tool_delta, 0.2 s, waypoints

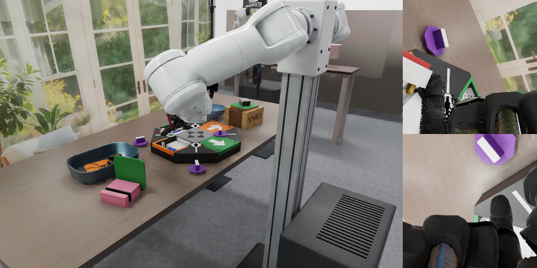R 23 405 1435, 16 99 5, 97 -17 19, 22, tips -6 -139 193, 4 -155 186, 0 -131 118, 8 -123 102, 20 -127 101. L -144 414 1066, -83 56 -1, 5 8 100, 48, tips -43 128 193, -24 183 190, -19 132 96, -3 134 89, 8 132 78. Camera 550, 0 38 92, 100 0 0

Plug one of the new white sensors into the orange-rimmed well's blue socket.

R455473484496493503502t501500500i500501499r500500500l500500500 L503540464500510503452i500500500
